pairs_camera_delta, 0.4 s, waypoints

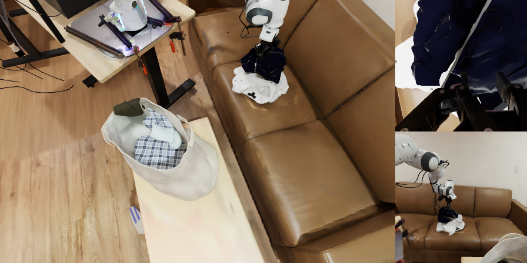R 377 -431 1207, 8 41 91, 96 -29 5, 40. Camera 1137, -2 -44 -90

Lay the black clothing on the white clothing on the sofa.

position x=-1 y=-3 z=+1 rotation rx=+0.1 ry=-0.1 rz=-0.1 grip=+1
